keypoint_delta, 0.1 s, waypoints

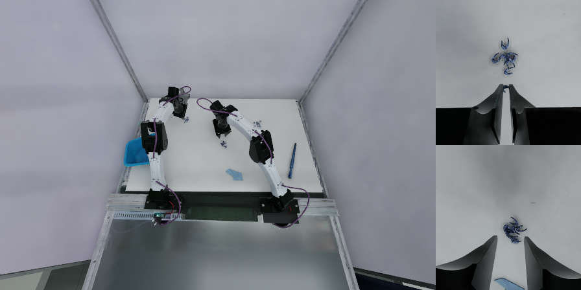R 23 890 566, -11 96 25, 95 3 30, 39. L -235 886 711, 19 85 49, 93 1 -37, 13. Camera 952, 0 87 49, 100 0 0

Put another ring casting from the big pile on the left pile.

R497533504513505489505502487 L534524537488503500511504491
